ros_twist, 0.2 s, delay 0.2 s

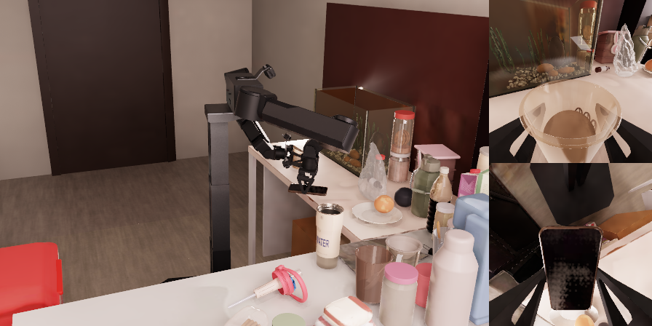R 331 -189 101, -8 4 -100, 41 91 0, 75. L 447 279 68, 96 -26 -9, -26 -97 0, 80. Base. Camera -205 -2019 896, 15 93 -34, 99 -16 0

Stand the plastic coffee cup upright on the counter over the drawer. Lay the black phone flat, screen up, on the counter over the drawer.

right_twist: {linear: {x: 0.000, y: 0.000, z: 0.000}, angular: {x: 0.00, y: 0.00, z: 0.00}}
right_gripper: {position: 0.069}
left_twist: {linear: {x: -0.017, y: -0.044, z: 0.005}, angular: {x: -0.03, y: -0.07, z: -0.10}}
left_gripper: {position: 0.075}
cmd_vel: {linear: {x: 0.000, y: 0.000}, angular: {z: 0.00}}
